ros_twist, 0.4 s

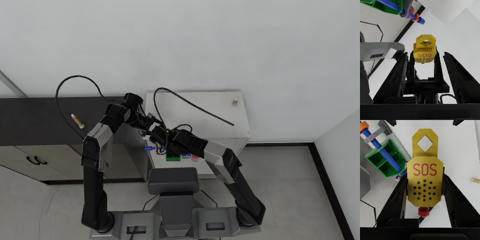R 325 -3 137, 64 -1 -77, 66 -52 55, 47. L 354 64 157, -2 -75 -66, 65 -51 56, 52. Camera -81 -7 958, 52 -3 -86, -4 -100 1

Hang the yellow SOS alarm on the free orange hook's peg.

right_twist: {linear: {x: 0.001, y: 0.000, z: 0.001}, angular: {x: 0.01, y: 0.01, z: -0.01}}
right_gripper: {position: 0.001}
left_twist: {linear: {x: 0.001, y: 0.000, z: 0.001}, angular: {x: 0.00, y: 0.00, z: 0.00}}
left_gripper: {position: 0.052}
